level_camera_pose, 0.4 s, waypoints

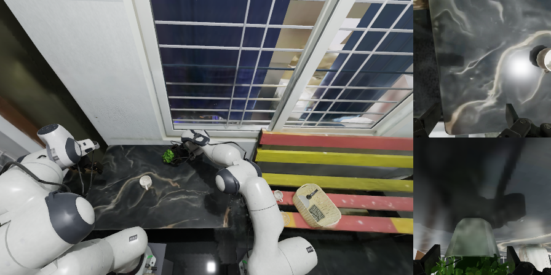R -249 1043 653, -78 59 -22, 27 0 -96, 88. L -591 835 428, 1 100 0, 100 -1 -3, 87. Camera 1081, 2 77 64, 100 -3 0
R438761413422559478527500404088 L352709357501600500600499497087

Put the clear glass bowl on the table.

R456751415424561477528498404088 L352709357501600500600499497088
